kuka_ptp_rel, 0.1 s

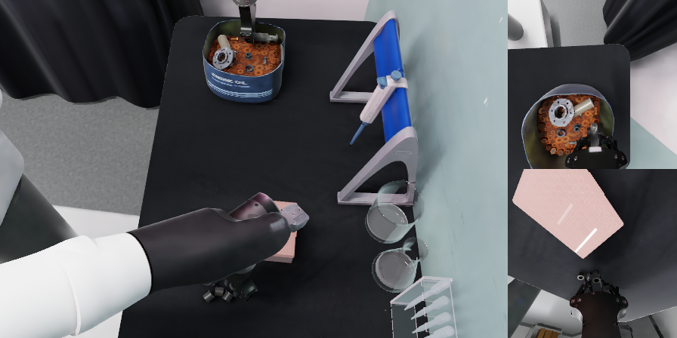R joints 94 3 -132 -52 106 68 13, 471 -87 49, -10 -11 -99, 73 -68 0, 19. L joints -103 63 125 -74 66 -63 -22, 431 506 107, 6 17 -98, 1 98 18, 16. Camera 533 -286 888, -6 48 -88, 99 12 0

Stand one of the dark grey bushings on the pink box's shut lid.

R: GRIP(0.0)
L: PTP_REL {A1 0.23, A2 -0.05, A3 0.08, A4 0.08, A5 0.14, A6 0.34, A7 0.15}
L: GRIP(0.0)
